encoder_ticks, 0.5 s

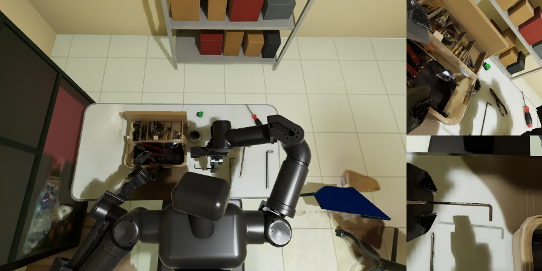R joints 78 -156 -67 -117 -87 63 14, 257 -53 102, -25 8 -97, 97 6 -24, 4. L joints 74 38 38 -161 13 25 -17, 283 240 199, 73 -37 -57, -64 -67 -38, 63. Camera 70 6 1223, 32 -1 -95, 1 -100 1
2931,276,1290,712,1063,2767,2203,4,2892,2484,2483,217,2192,2328,1858,63

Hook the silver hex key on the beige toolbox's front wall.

2893,238,1324,867,1270,2629,2593,0,2851,2703,2427,171,2065,2408,1884,51
